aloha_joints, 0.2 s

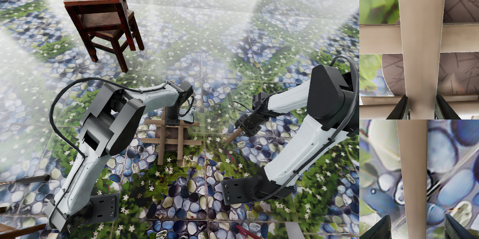R joints -21 122 49 -18 0 35, 265 -389 44, -3 1 -100, -83 -56 1, 49. L joints -44 144 105 -52 0 54, 328 -28 83, -2 2 -100, -99 14 2, 24. Camera 55 0 724, 40 -9 -91, -11 -99 5
[-0.768, 2.521, 1.839, -0.913, 0.003, 0.940, 0.25, -0.362, 2.138, 0.859, -0.322, -0.002, 0.614, 0.50]

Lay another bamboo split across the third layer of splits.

[-0.766, 2.533, 1.827, -0.875, 0.003, 0.940, 0.00, -0.364, 2.182, 0.852, -0.252, -0.005, 0.604, 0.51]
